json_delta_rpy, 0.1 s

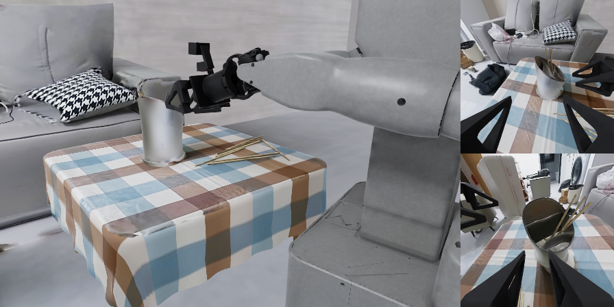R 545 138 137, 10 95 -29, 98 -15 -15, 40. L 450 259 188, 93 3 -37, 2 -100 -3, 89. Camera -115 792 329, 59 -74 -33, -78 -63 0

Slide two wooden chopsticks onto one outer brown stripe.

{"right": {"position": {"x": -7.8, "y": -3.7, "z": -7.5}, "rotation": {"roll": -3.8, "pitch": 0.2, "yaw": 1.1}, "grip": 0.45}}
